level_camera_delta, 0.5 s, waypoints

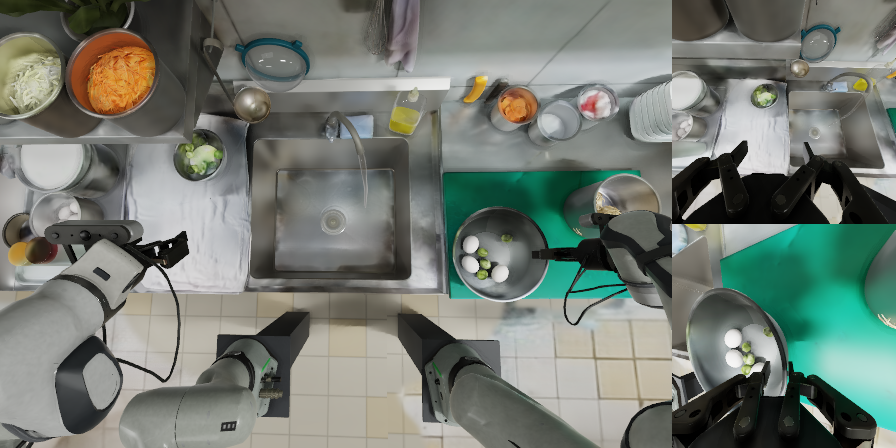R 519 901 23, -38 93 1, 93 38 -2, 32. L -366 608 55, 2 87 50, 100 -1 -1, 88. Camera 1018, -5 99 12, 100 5 0

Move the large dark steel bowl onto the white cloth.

R503494506500499499468
